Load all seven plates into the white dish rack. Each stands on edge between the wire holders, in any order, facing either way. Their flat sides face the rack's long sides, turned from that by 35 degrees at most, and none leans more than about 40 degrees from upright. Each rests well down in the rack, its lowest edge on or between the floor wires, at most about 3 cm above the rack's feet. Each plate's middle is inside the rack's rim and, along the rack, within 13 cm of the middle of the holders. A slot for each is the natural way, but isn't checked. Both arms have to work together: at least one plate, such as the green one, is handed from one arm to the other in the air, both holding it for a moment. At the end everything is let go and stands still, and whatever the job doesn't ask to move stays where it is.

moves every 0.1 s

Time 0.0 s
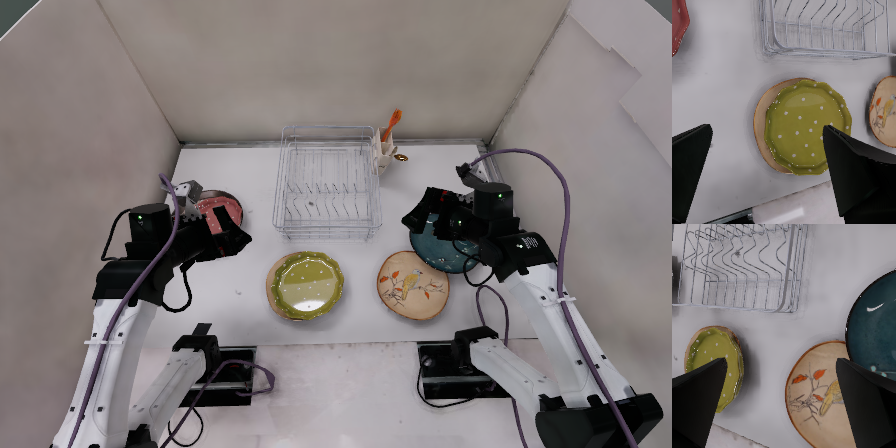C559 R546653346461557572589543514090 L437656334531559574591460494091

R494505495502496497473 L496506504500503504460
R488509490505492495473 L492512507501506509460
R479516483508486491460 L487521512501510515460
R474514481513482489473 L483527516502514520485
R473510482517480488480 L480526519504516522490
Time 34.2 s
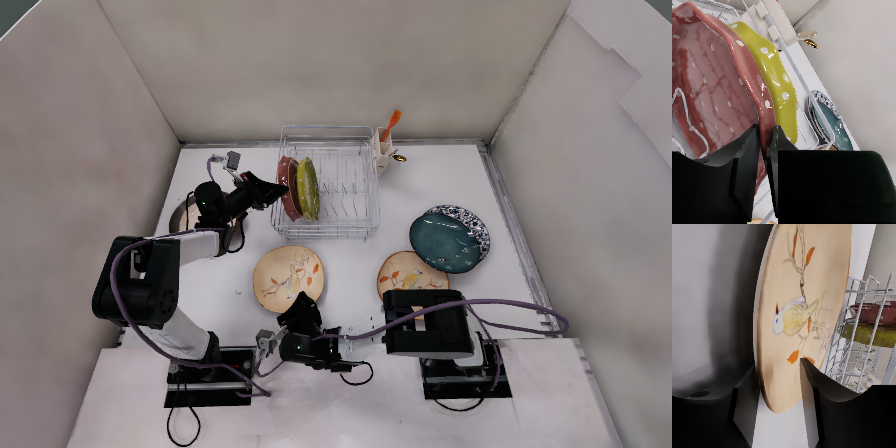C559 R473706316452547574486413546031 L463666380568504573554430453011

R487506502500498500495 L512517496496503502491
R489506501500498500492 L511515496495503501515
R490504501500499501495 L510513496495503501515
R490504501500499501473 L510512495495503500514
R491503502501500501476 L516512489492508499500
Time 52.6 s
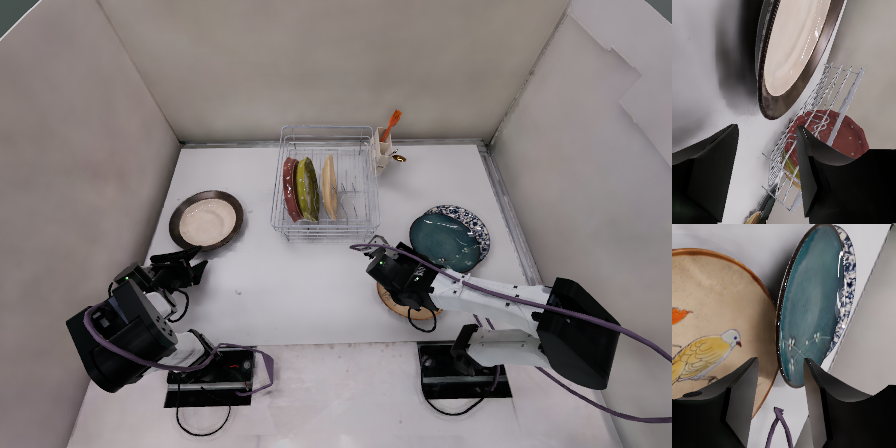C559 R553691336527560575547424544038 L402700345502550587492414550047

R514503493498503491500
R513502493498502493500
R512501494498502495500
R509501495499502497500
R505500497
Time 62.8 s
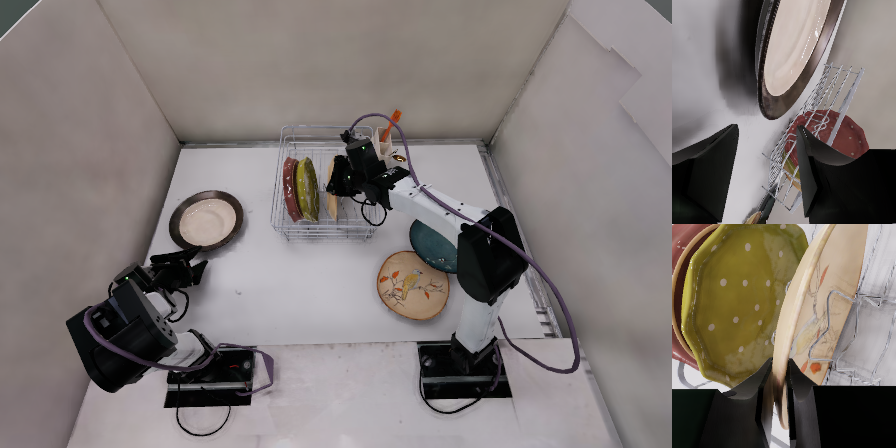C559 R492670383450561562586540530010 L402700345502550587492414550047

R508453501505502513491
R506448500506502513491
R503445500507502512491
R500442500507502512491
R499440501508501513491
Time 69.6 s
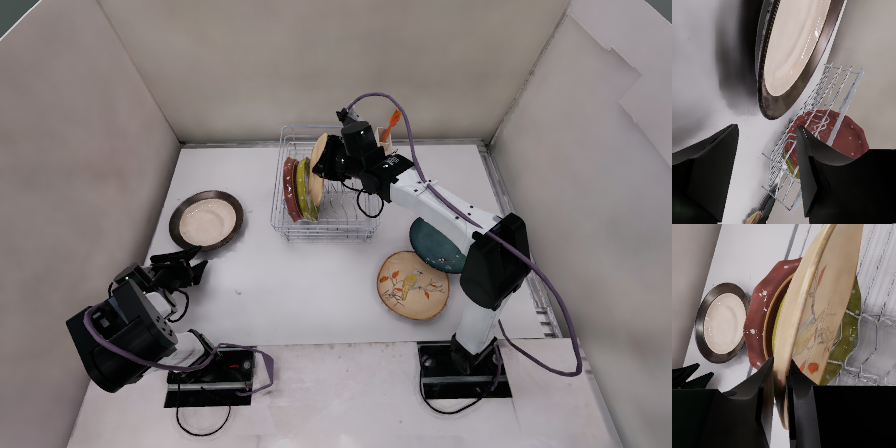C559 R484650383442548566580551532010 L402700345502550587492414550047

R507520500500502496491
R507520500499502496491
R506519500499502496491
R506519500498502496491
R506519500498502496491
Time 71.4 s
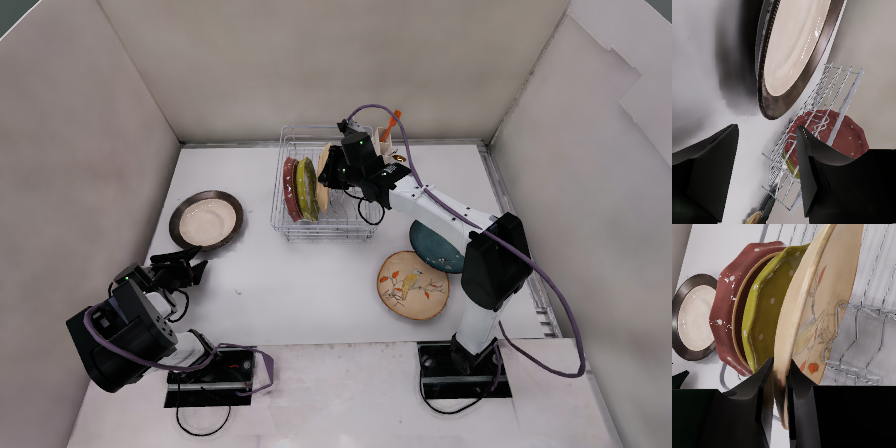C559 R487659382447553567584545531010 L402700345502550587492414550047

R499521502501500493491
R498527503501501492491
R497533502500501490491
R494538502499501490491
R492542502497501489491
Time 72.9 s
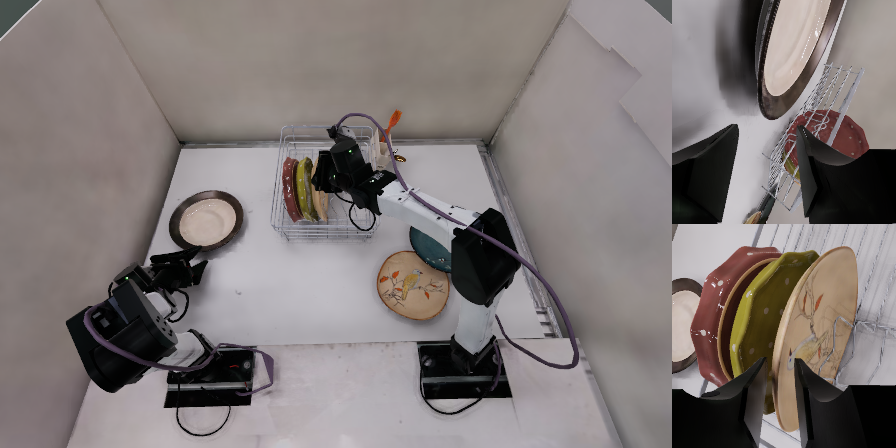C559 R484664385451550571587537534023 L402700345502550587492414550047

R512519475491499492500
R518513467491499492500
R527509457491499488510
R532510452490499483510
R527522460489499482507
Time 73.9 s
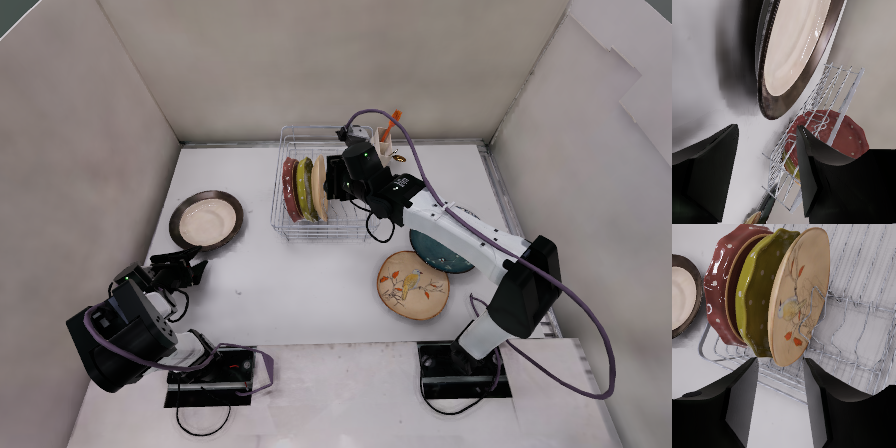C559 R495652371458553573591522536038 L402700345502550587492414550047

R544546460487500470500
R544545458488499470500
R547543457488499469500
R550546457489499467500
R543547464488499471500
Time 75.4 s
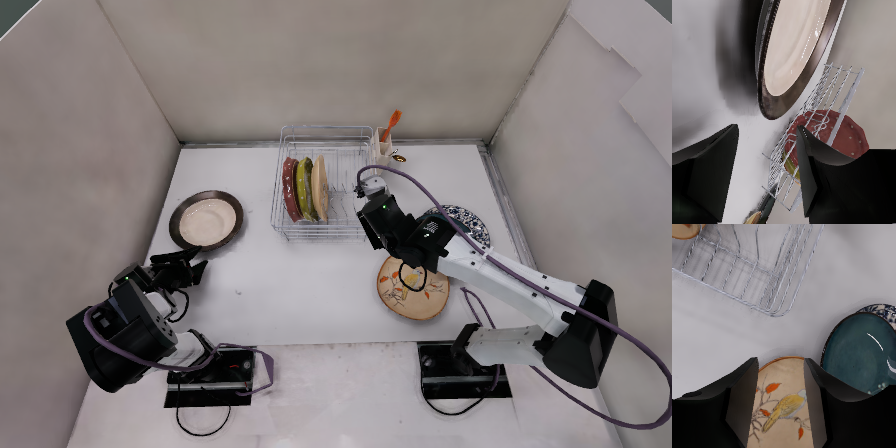C559 R526666347491566575588470538038 L402700345502550587492414550047

R555547467491499466500
R556547468491499465500
R556546470492499463500
R551542472492499466500
R549541475492498466500
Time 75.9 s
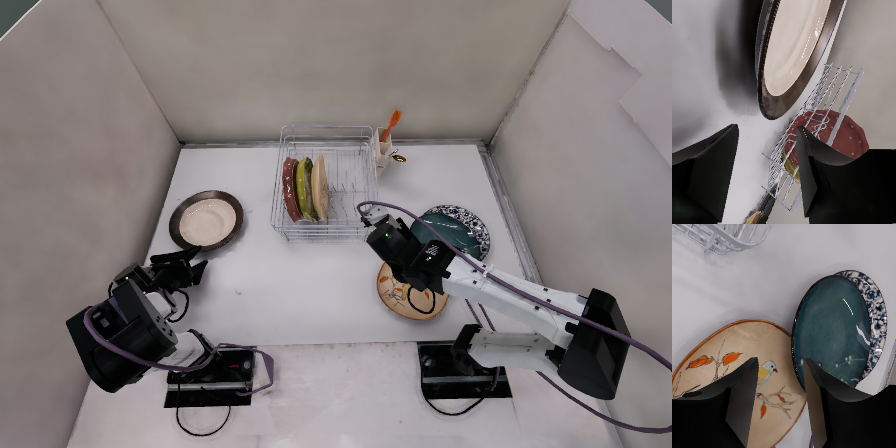C559 R539677340506566575576449539038 L402700345502550587492414550047

R546536479493498467500
R544534480494498468500
R536527483494499473500
R532524485494499475500
R531522487494500476500
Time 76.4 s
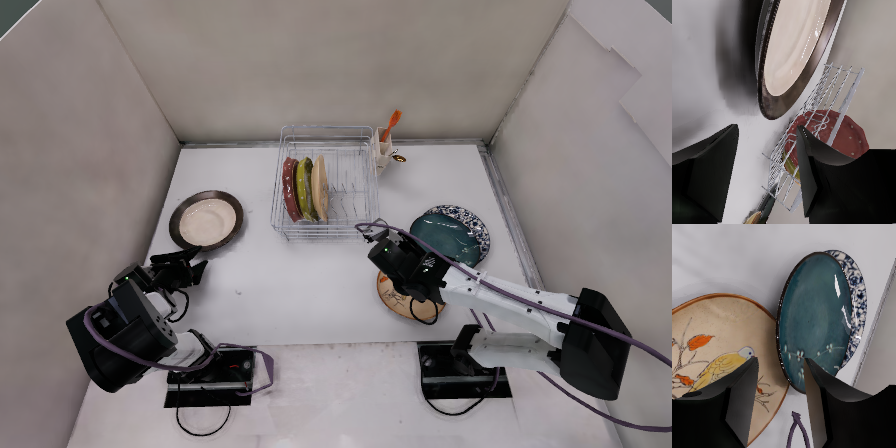C559 R546683338515563576566436540038 L402700345502550587492414550047

R531525486494499475500
R531525485493499475500
R529525485492499475500
R528523486492500476500
R528523486492500476500
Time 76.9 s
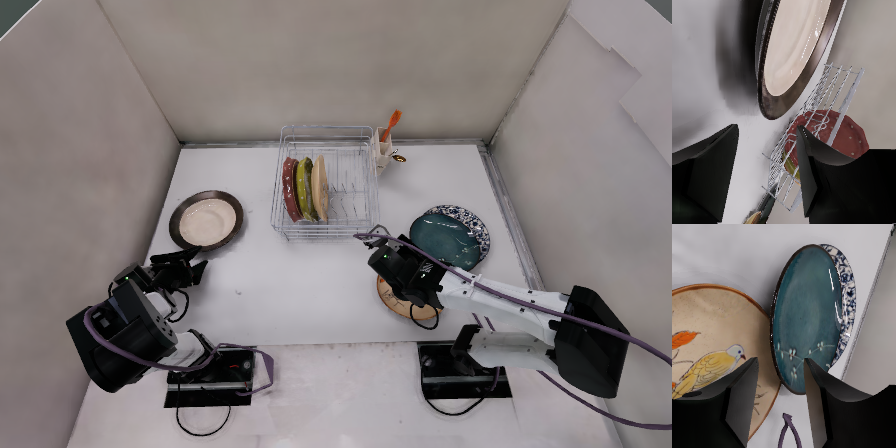C559 R549686338520560578559429539038 L402700345502550587492414550047

R529524485492500476500
R528522485492500477500
R526520485491500478500
R524518486491500480500
R523516486491500481500
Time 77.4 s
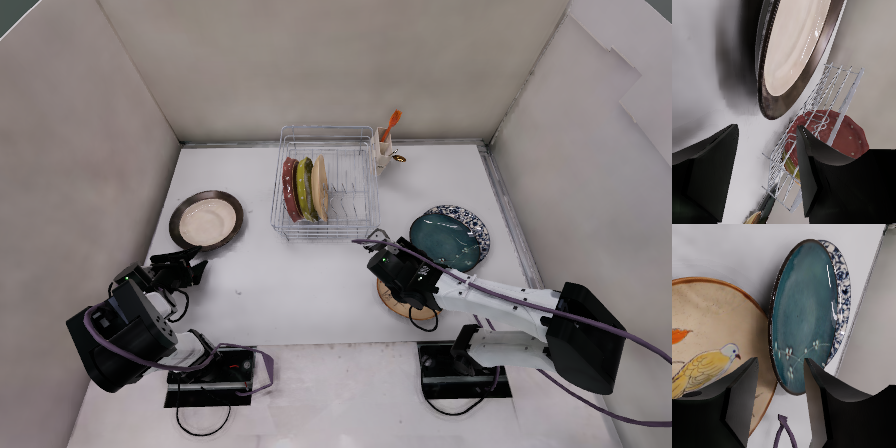C559 R551687338523558578555426539038 L402700345502550587492414550047

R523517485491501482500
R524517484490501482500
R524518484490501482500
R523516484490501483500
R519511486492501486500
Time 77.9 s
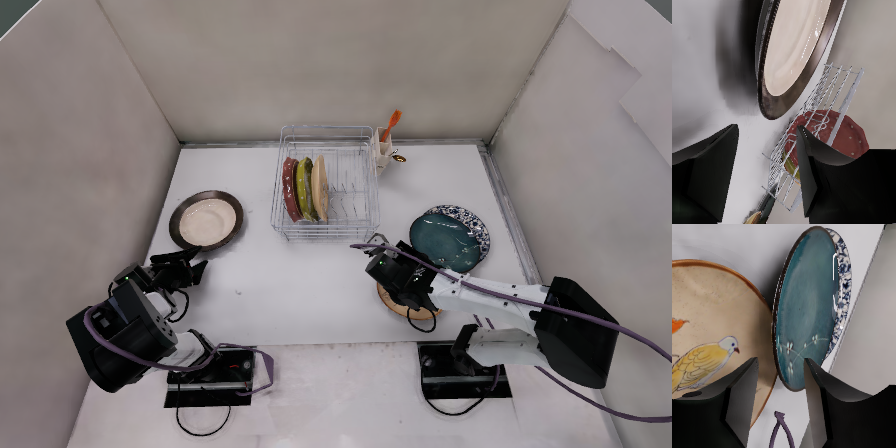C559 R553691337528558576548423541038 L402700345502550587492414550047

R515505489494501490500
R512502492496501493500
R509501494497501495500
R506501496497500497500
R504501497
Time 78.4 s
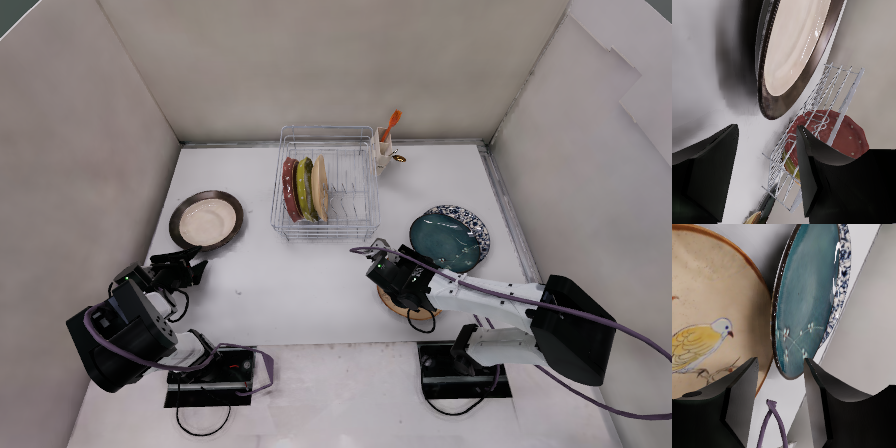C559 R556691335532559574543421544038 L402700345502550587492414550047

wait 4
R498500501
hold
hold
R498500501
R498500501
R498500501
R499504503
R501509505501500500500
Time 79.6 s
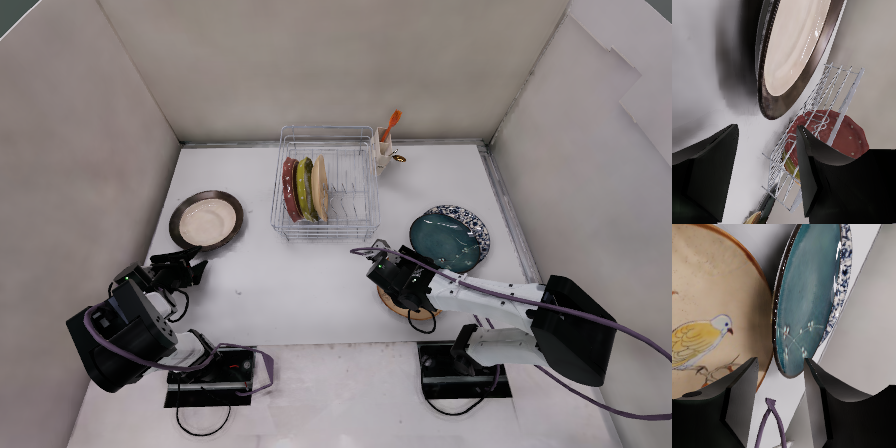C559 R557692335532559574542421545038 L402700345502550587492414550047

R505513509
R508516513
R509517517
R507518519
R505517520500498501493
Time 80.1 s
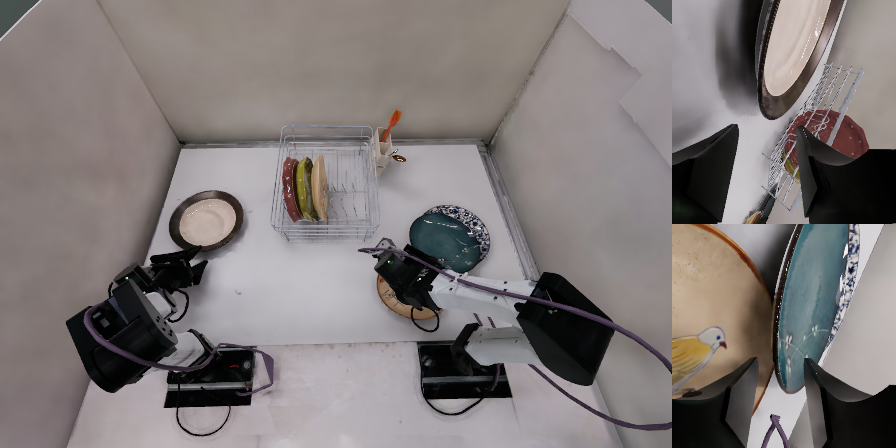C559 R562697338535559573542421544038 L402700345502550587492414550047

R503516520500498501493
R501513518500497501492
R500510516501497501500
R496509510501497501492
R494508505501498501494
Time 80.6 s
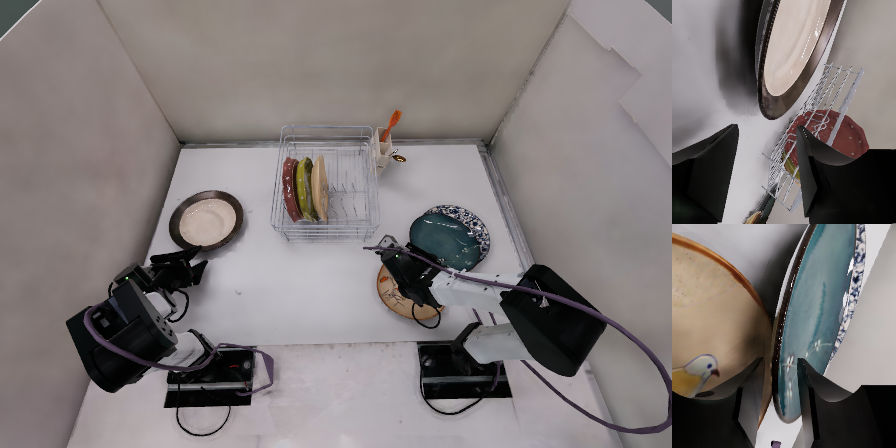C559 R564701343534559573542421544028 L402700345502550587492414550047

R494507503500499501472
R496505501500499501476
R497504501500500501485
R497504501500500501493
R497504501500500501493
R497504501500500501493
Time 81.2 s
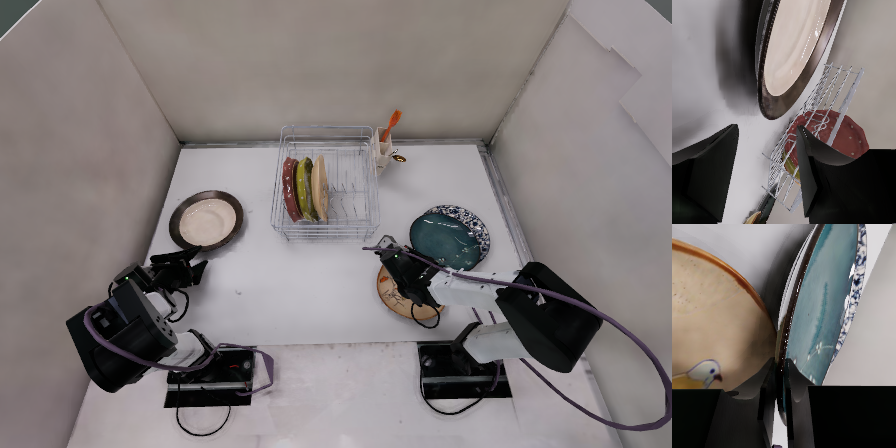C559 R563702343534558574541420544008 L402700345502550587492414550047

R497499501
R497494500
R497483500
R497473500
R494457502500500505493
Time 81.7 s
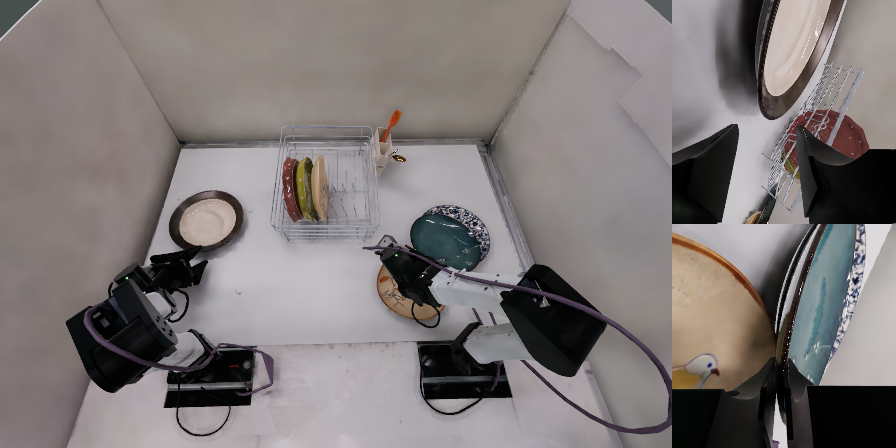C559 R563700342533560573542422546007 L402700345502550587492414550047

R492445504502500509493
R488431509505502515494
R487419514508503519494
R483414519509505522494
R482413520508505523494
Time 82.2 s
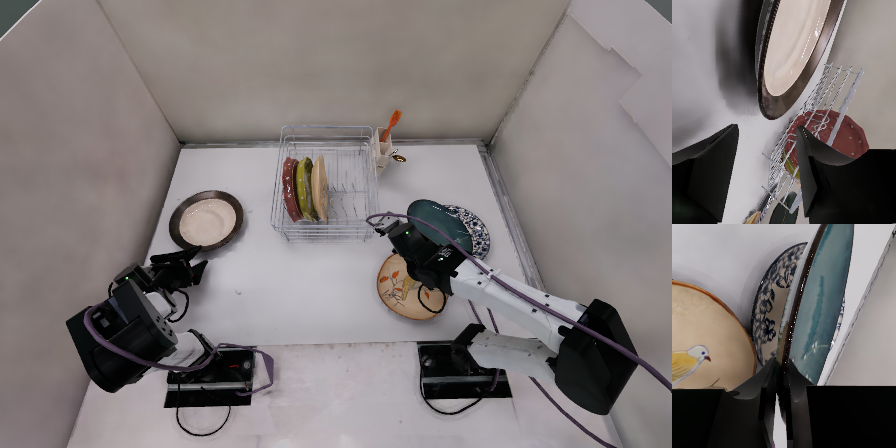C559 R556682345519565573556432546007 L402700345502550587492414550047

R479416521506505523494
R476417522506505524494
R473419525505505525494
R469422528505505525494
R466425530504505526494
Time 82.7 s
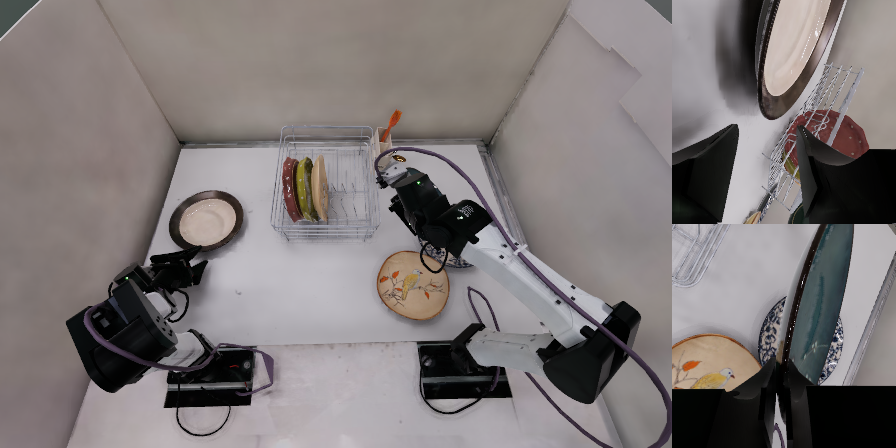C559 R545656353502568573576451543007 L402700345502550587492414550047

R464425531504505528494
R462426532504506529494
R461428532505506531494
R460433531505506531494
R460438530504505532494
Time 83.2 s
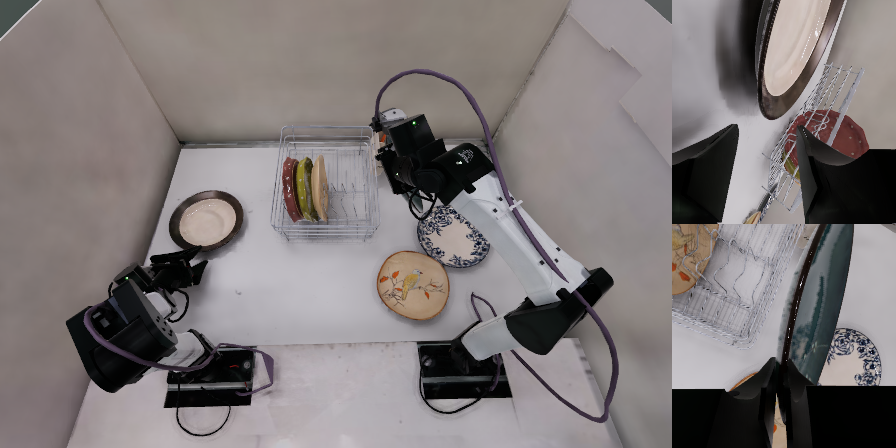C559 R528636365484569571590481539007 L402700345502550587492414550047

R461444529504505532494
R461448528504505532494
R472455521505504526494
R471458520506504527494
R470458521506504529494
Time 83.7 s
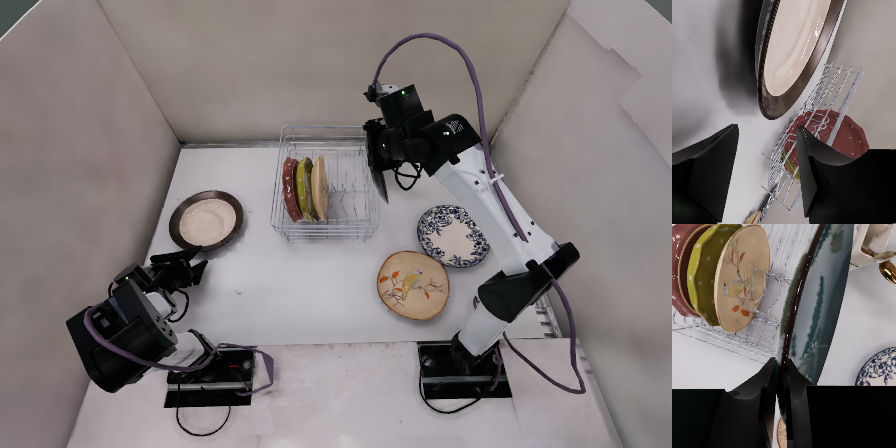C559 R516632372471568567594506534007 L402700345502550587492414550047

R466461524507505532494
R464461528508505533494
R469459526511504530494
R473462524512503528494
R477467522512502525494
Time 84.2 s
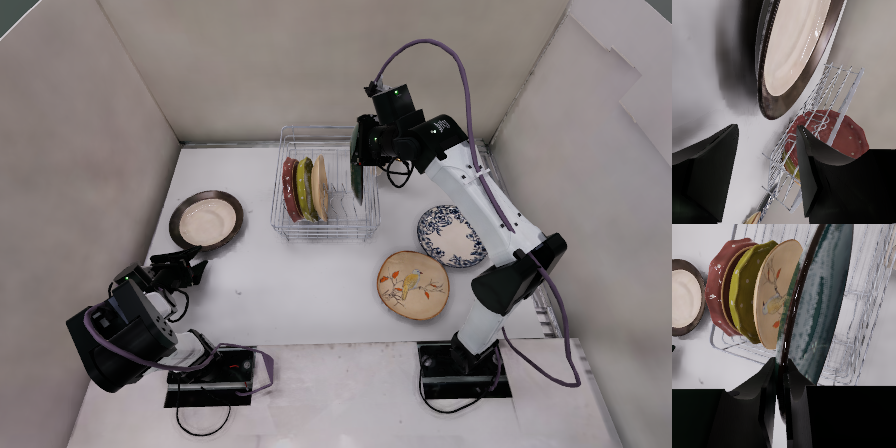C559 R507634376460565564591532525007 L402700345502550587492414550047

R480467520512502523494
R482461519513502522494
R483454518515501521494
R485450517516501519494
R487452516516501518494
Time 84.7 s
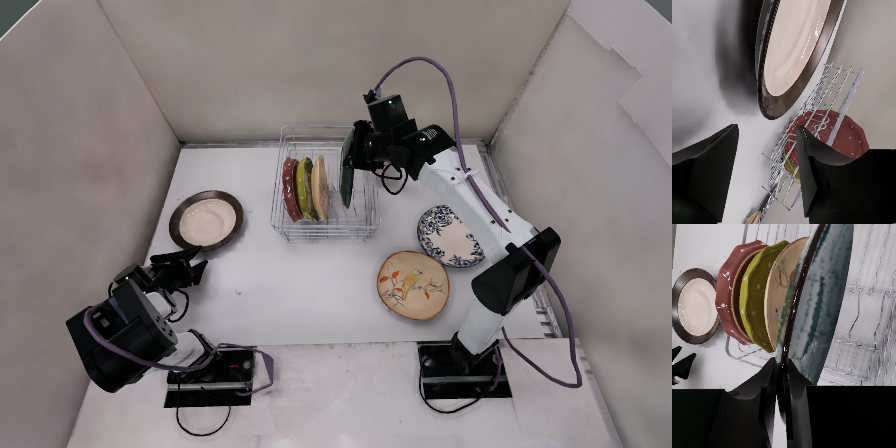C559 R502639378455563563588542520007 L402700345502550587492414550047

R488453515516501518494
R488456515515501518494
R490452513515500516494
R492446512516500515494
R493442512518499514494
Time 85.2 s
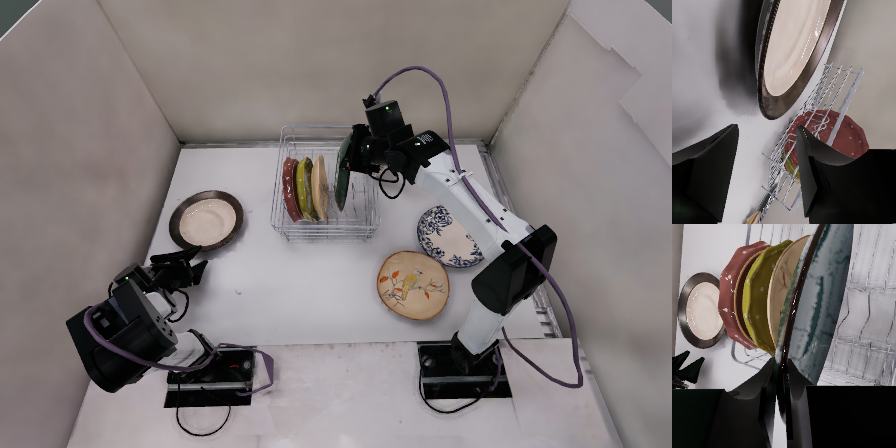C559 R501642379453562563587547518007 L402700345502550587492414550047

R494443512518499513494
R495445511517499513494
R496446510517499512494
R496448509516500511494
R496452507515500510494
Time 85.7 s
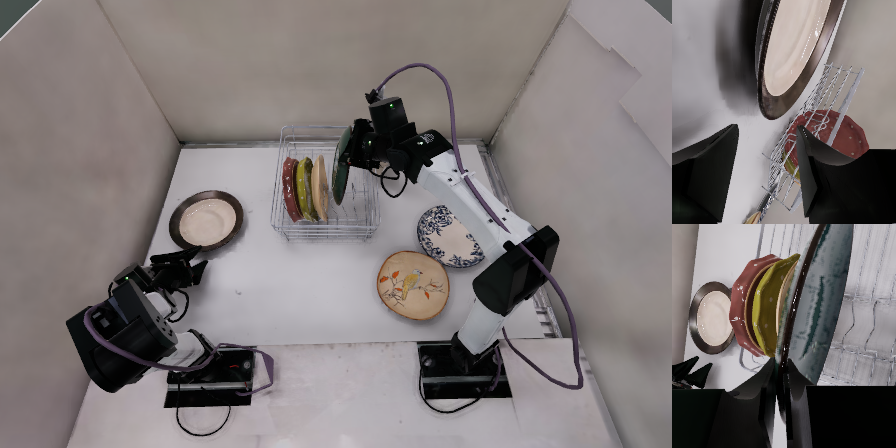C559 R500638381450557566584550520007 L402700345502550587492414550047

R496458505513499508494
R496467505510499507494
R496480506507500504494
R496492506503500502494
R498498505
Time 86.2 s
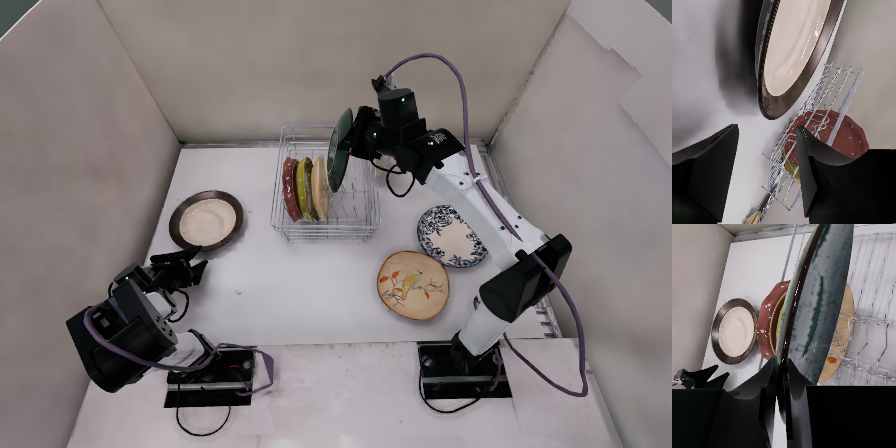C559 R499628381446546570580554526007 L402700345502550587492414550047

R499501504
R499503503
R499506503
R499508503
R499508503
R499508502
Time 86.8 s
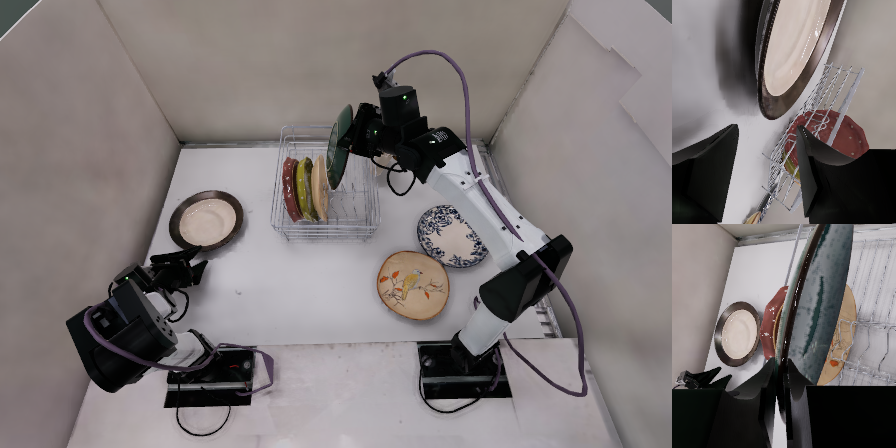C559 R499627381446545571580554527007 L402700345502550587492414550047

R499508502
R500507501
R500505501
R501503500
R501502499
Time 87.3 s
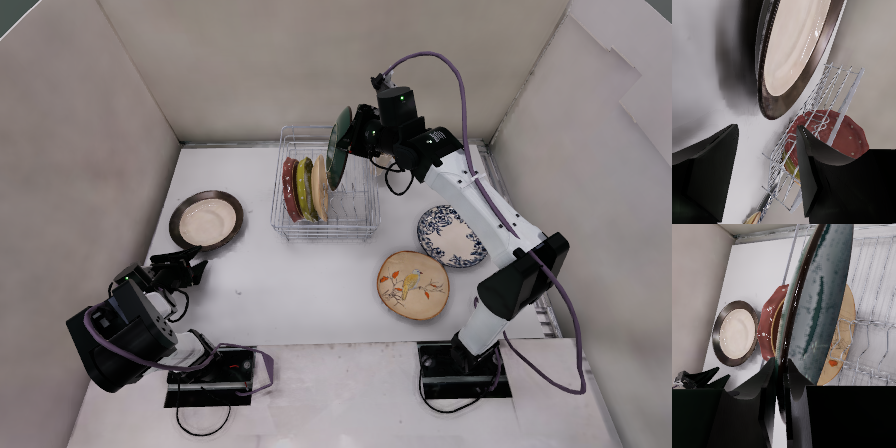C559 R499628382446546571580554526007 L402700345502550587492414550047

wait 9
R497506499499500498494
R495510499
R490515499498500496494
R487520499497500495494
R481523499497499495494
R478522499498498496494
R481520499499499497494
R486516499
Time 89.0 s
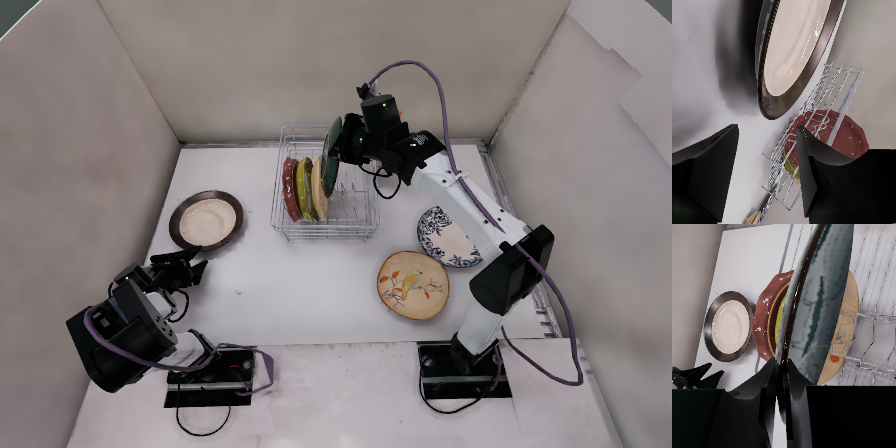C559 R494635382447551568582551526007 L402700345502550587492414550047

R492517500
R495521502
R497524501
R497520500
R498515500503500500494
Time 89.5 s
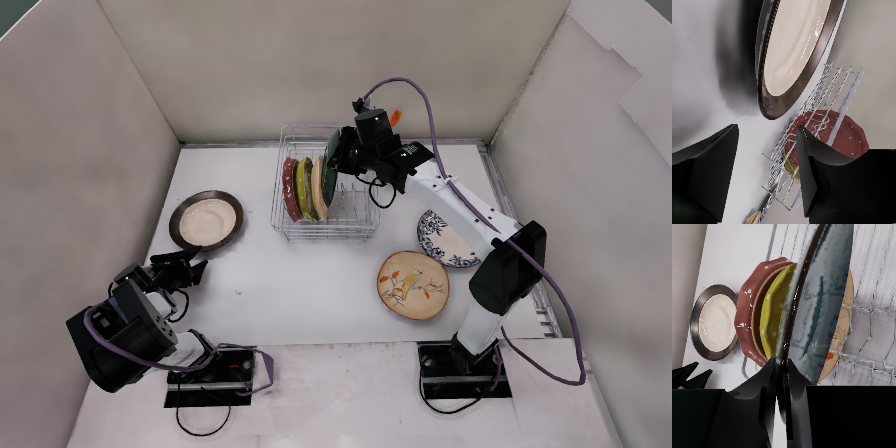C559 R493645382449554567583550524007 L402700345502550587492414550047

R499509500504500500494
R499504499504500500494
R500501499504500500494
R500500498504500500494
R500501498504500499494
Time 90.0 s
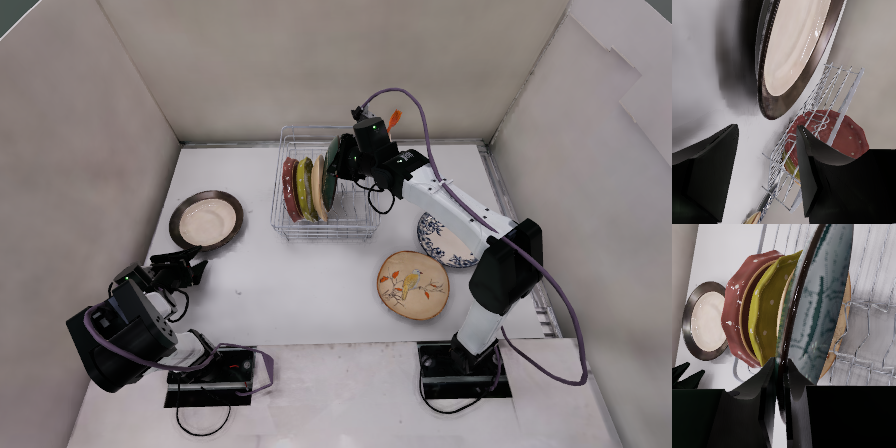C559 R493650382449555566584549523007 L402700345502550587492414550047

R501502497504500498494
R501501497503500498494
R500501497503499498494
R499499497504499498494
R499498496504499498494
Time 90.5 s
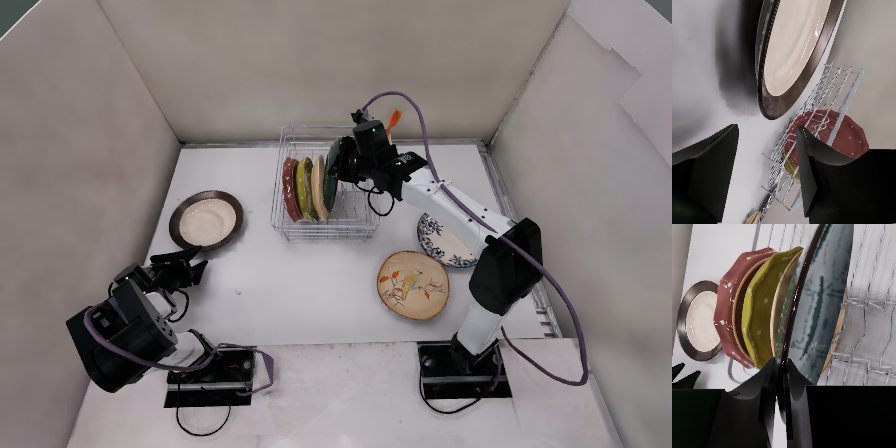C559 R493652382450556566584549523007 L402700345502550587492414550047

R499498496504499498494
R499497496503499499494
R498496496503499499494
R498496496503499499494
R499495496503499499494
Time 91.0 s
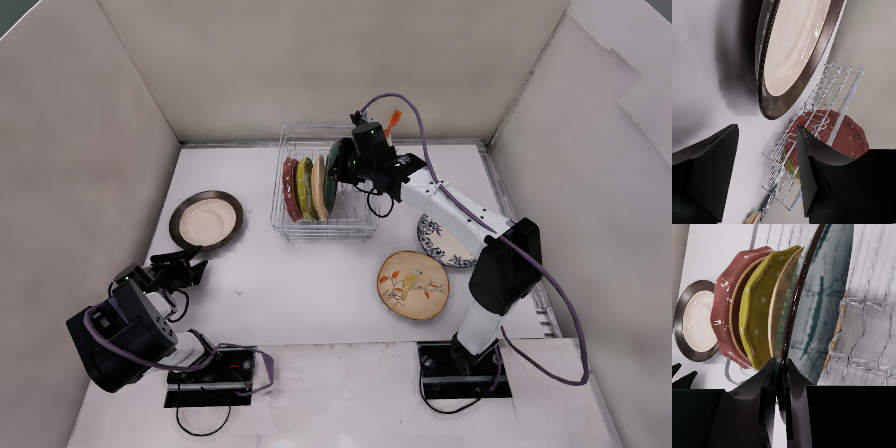C559 R493653382451556567585548523007 L402700345502550587492414550047

R500494497503499500494
R501493498
R501491500
R501491500
R500493501
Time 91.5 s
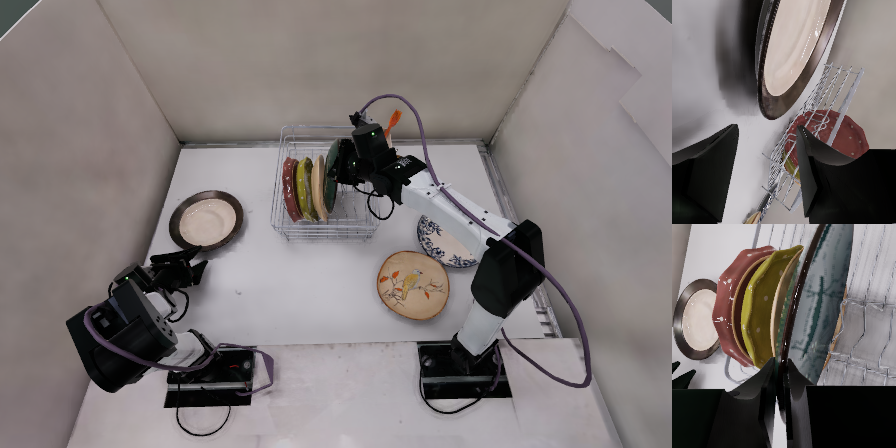C559 R493652381450554568585547525007 L402700345502550587492414550047

R500497501
hold
R500502501
R500502500
R500502500
R500502500
R500502500
R500502500
R500502500
hold
R503505501500500498494
R505509502501500497494
R507516502500501495494
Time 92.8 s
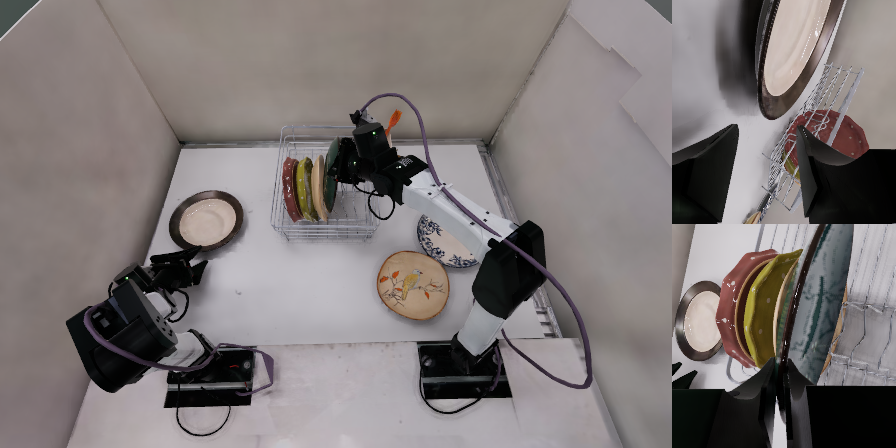C559 R493651381450554568585546526007 L402700345502550587492414550047

R509523502500501493494
R506526502500501492494
R502526502500501491494
R500527503500501491494
R499533503500501489494
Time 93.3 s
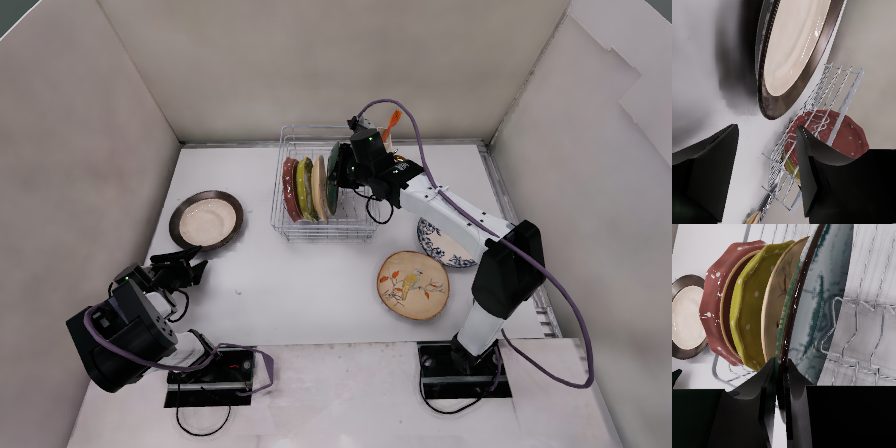C559 R494655380453555568587542526007 L402700345502550587492414550047

R498538504499501489494
R496543504498501488494
R497543503497501489494
R497540502496501491494
R499533501497500493494
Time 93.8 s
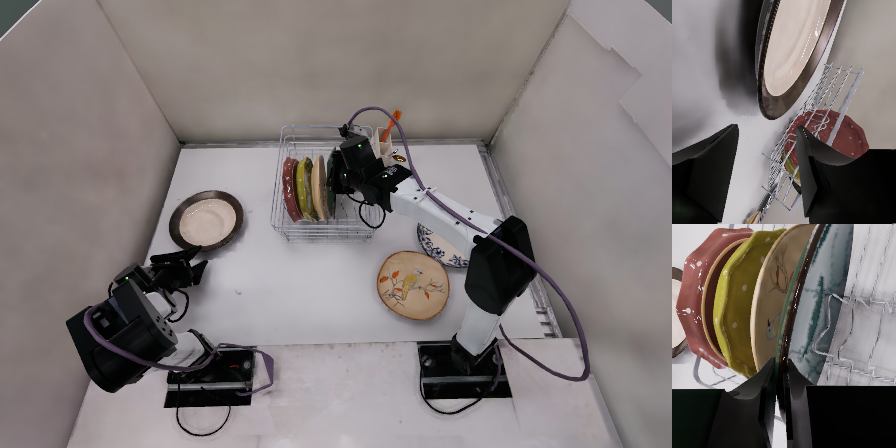C559 R492661380457559569590535527007 L402700345502550587492414550047

R500527502497500495494
R501524502498500495515
R500521502497501496515
R501521502497501496514
R504529495493500493500
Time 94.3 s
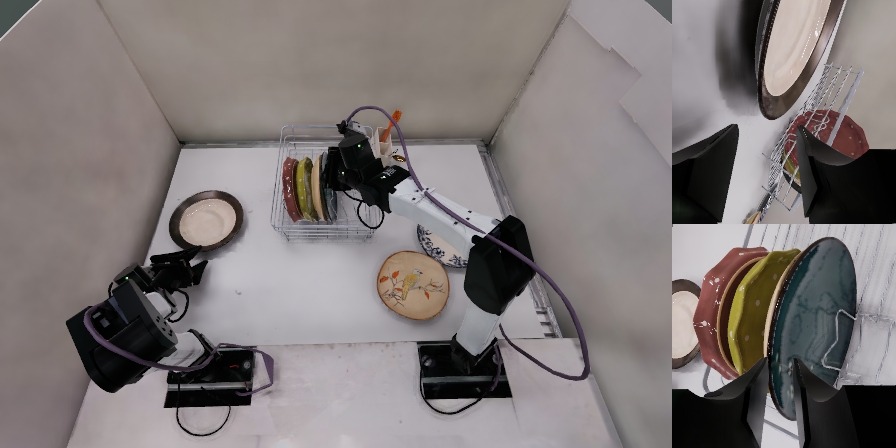C559 R490658382455553572589536529021 L402700345502550587492414550047

R511531490491501491500
R514531485490501490500
R520525475490501490500
R525518466489500490500
R530518454489500485513
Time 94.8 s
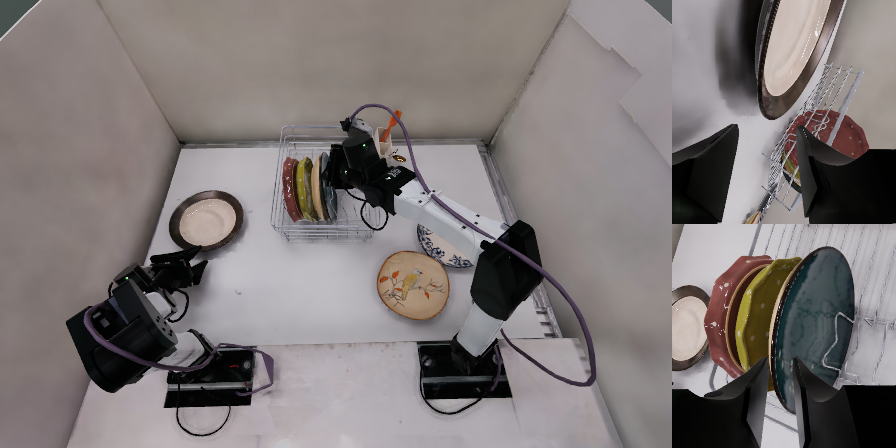C559 R492652380454549575588537530023 L402700345502550587492414550047

R533522447487499479513
R534538442486499470517
R530552454484500470508
R527561467483501473506
R532564466483501469500
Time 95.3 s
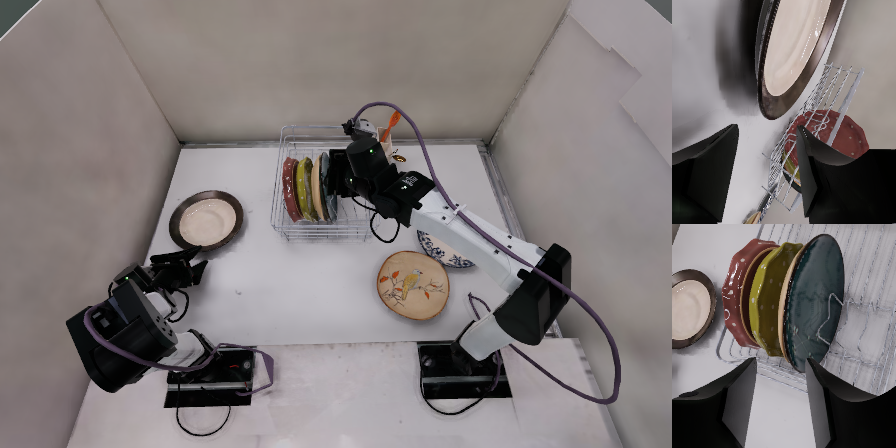C559 R495645369459551576591527532041 L402700345502550587492414550047

R530561471483501473500
R527557470484501474500
R530555462485500472500
R535555452486501467500
R533553456486500470500
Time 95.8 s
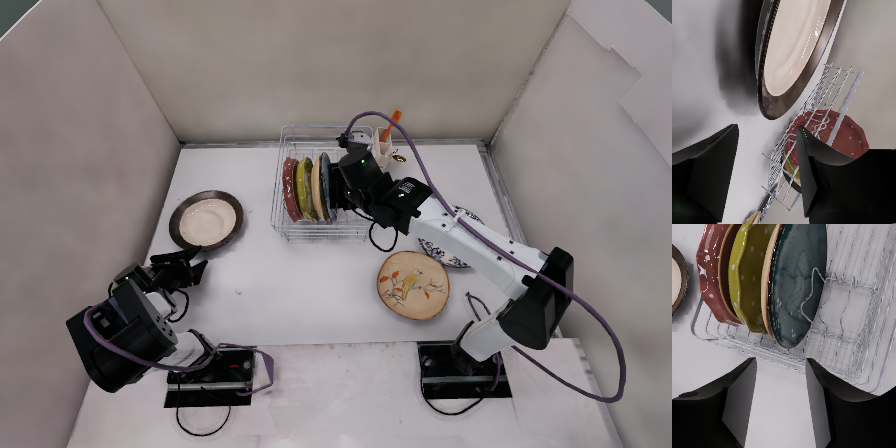C559 R498649361466558574594514532041 L402700345502550587492414550047

R534551461487501471500
R539554462488502469500
R537554467488502471500
R537557457487501467500
R538553458488501467500
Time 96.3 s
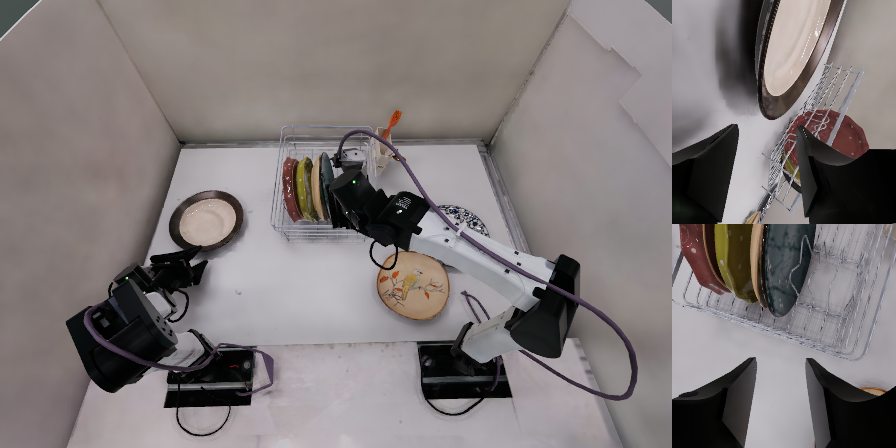C559 R501653352474562574595501532041 L402700345502550587492414550047

R542557452489502464500
R541553461489502468500
R545553460490503467500
R546550461491504467500
R548554454492504464500
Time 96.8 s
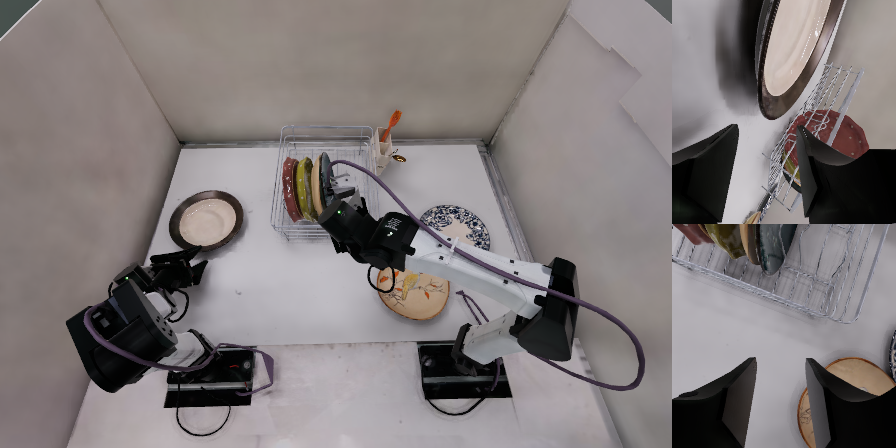C559 R504660340484567573593484534041 L402700345502550587492414550047

R544548462492503468500
R548549463493504466500
R550547465494505465500
R551552459495504461500
R548547466495503464500
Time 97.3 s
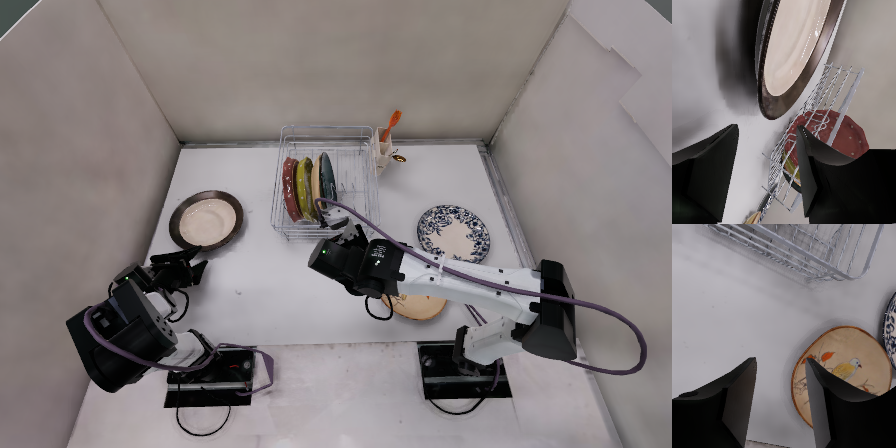C559 R506667329492569572589473536041 L402700345502550587492414550047

R551550469496504461500
R553547472497505461500
R555550467498504457500
R552542474498503461500
R556541475500503459500
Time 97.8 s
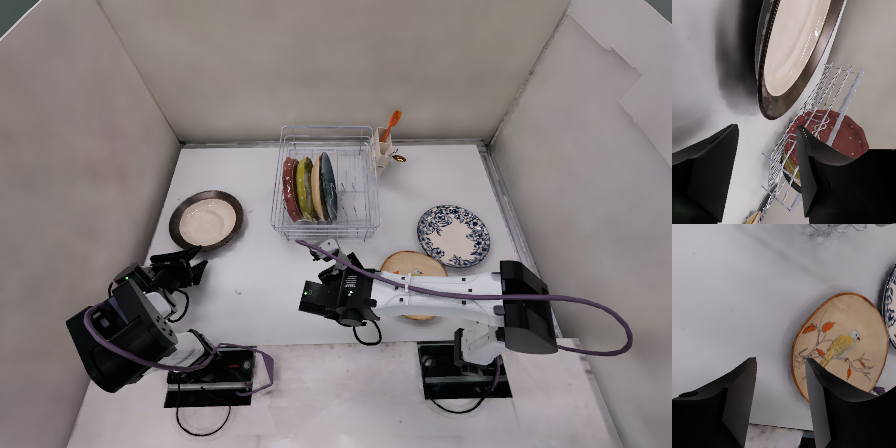C559 R509680318506570571582456537041 L402700345502550587492414550047

R555532481501503462500
R556535478502502458500
R557535479502501455500
R558532482503501455500
R556520489503501461500
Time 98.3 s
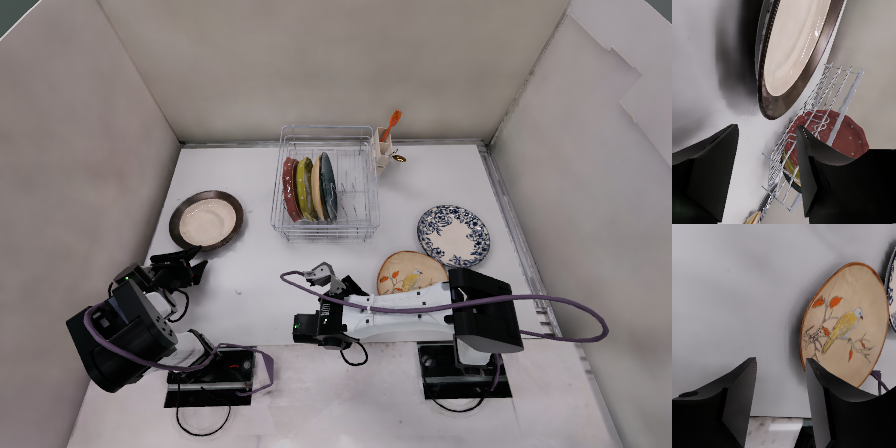C559 R512693310519568571572441537041 L402700345502550587492414550047

R555512493504501463500
R553507496504501464500
R552508496504500462500
R552507496504500461500
R550503497504499463500
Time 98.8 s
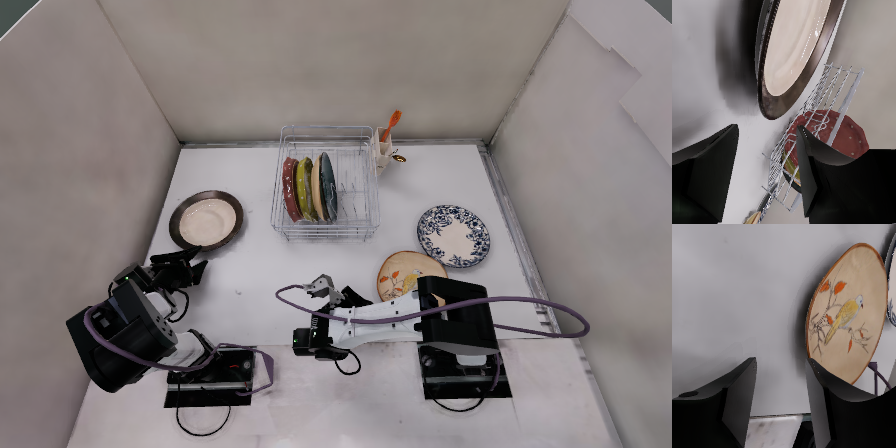C559 R516699307527565571565433536041 L402700345502550587492414550047

R548498498504499465500
R547496499504499466500
R547496500504499465500
R547496500504499465500
R545493501504499467500
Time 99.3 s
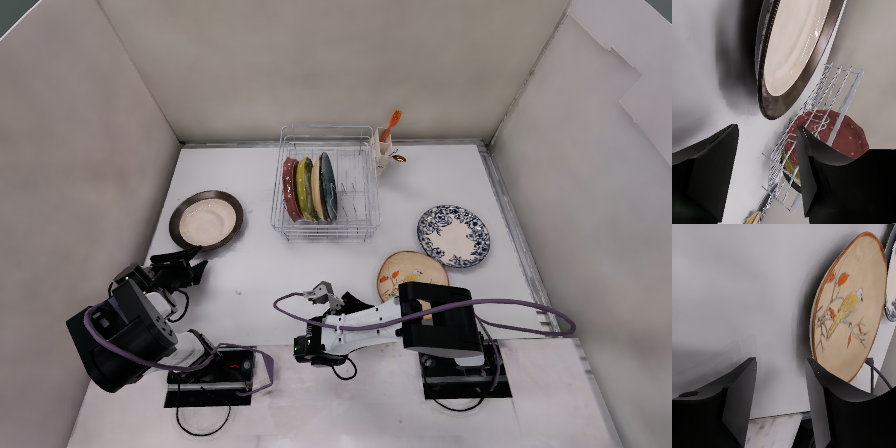C559 R518703306532562572559428536041 L402700345502550587492414550047

R543489502504499469500
R541485503504499471500
R541485503504499471500
R541485503504499471500
R541485503504499471500
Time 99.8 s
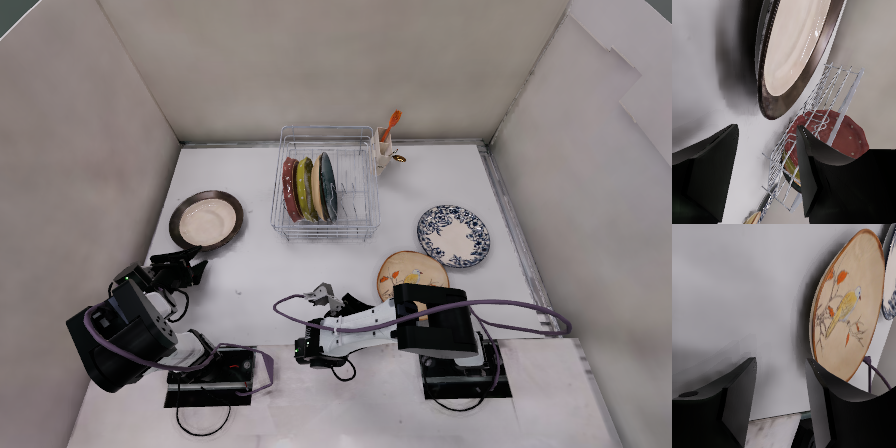C559 R519704306534560572557425535041 L402700345502550587492414550047

R539485502503499472500
R535484502502499476500
R531482501501499480500
R525482500500500483500
R520483500500500486500
